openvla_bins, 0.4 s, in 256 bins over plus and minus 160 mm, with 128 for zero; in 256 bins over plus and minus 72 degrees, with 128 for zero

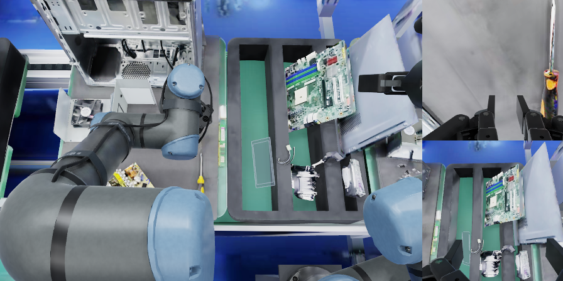R 310 -99 619, -1 -15 99, 100 0 1, 88. L -126 -61 1025, -24 21 95, -46 84 -30, 25. Camera 985, 0 -34 -94

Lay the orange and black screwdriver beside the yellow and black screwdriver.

128 128 128 128 128 128 255 143 136 121 130 122 125 112
